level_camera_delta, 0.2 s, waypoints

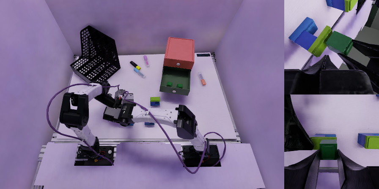R -96 835 358, -1 78 63, 100 1 1, 31. L -135 860 371, 77 58 -27, 55 -82 -18, 0. Camera 952, -2 86 52, 100 2 0

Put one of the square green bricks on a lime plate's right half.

R502501503501502500486 L500501500501501501500
